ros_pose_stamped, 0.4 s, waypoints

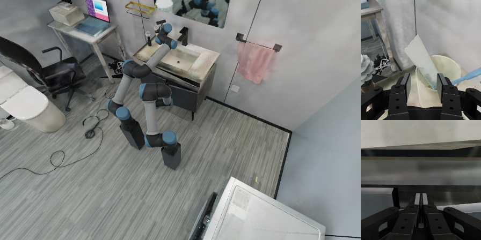R 554 126 343, 96 0 -27, 1 -100 0, 1. L 895 411 674, 45 71 -53, 84 -54 0, 34. Camera -499 -637 1674, 46 26 -85, 49 -87 0
right_pose: {position: {x: 0.5541, y: 0.1256, z: 0.3435}, orientation: {x: -0.796, y: -0.003, z: -0.605, w: 0.001}}
right_gripper: {position: 0.0014}
left_pose: {position: {x: 0.8955, y: 0.4112, z: 0.6744}, orientation: {x: -0.768, y: -0.420, z: -0.422, w: 0.233}}
left_gripper: {position: 0.0342}

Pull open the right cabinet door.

right_pose: {position: {x: 0.5433, y: 0.1222, z: 0.3458}, orientation: {x: -0.799, y: 0.001, z: -0.601, w: -0.002}}
right_gripper: {position: 0.0000}
left_pose: {position: {x: 0.8955, y: 0.4112, z: 0.6743}, orientation: {x: -0.768, y: -0.420, z: -0.423, w: 0.233}}
left_gripper: {position: 0.0344}
